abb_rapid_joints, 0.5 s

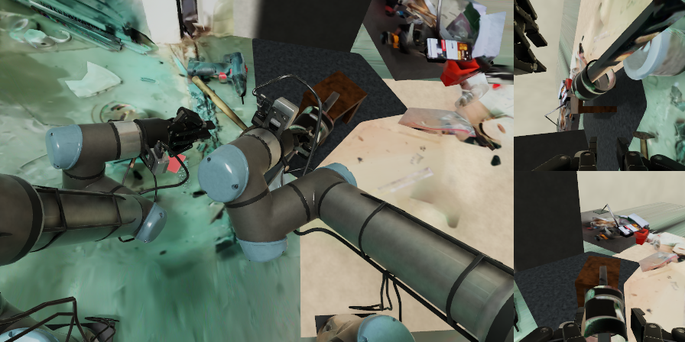R joints 116 -93 132 -164 -142 228, 442 -174 271, 67 -55 -50, -64 -77 0, 52. L joints 59 -72 137 -219 -119 -80, 472 24 200, 42 -82 -39, -23 32 -92, 24. Camera 11 5 866, 46 -12 -88, -5 -99 11
T_ROB_R: MoveAbsJ [116.4,-93.5,132.3,-164.1,-142.3,228.4], vmax, fine, tool0;
T_ROB_R: g_MoveTo 51.8;
T_ROB_L: MoveAbsJ [58.9,-72.0,137.3,-219.0,-118.8,-79.9], vmax, fine, tool0;
T_ROB_L: g_MoveTo 24.2;

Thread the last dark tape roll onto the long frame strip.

Stop;
